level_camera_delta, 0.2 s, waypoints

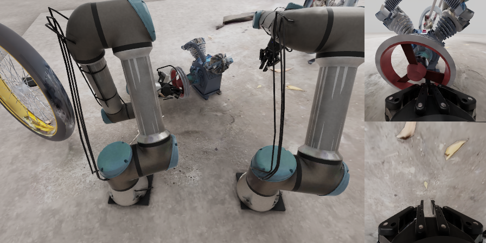R 438 620 978, -26 96 -14, 47 0 -89, 25. L -22 681 864, 71 50 49, 56 0 -83, 0. Camera 754, -2 73 68, 100 3 0

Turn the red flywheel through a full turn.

R500500499500500500501 L504493494501501499501
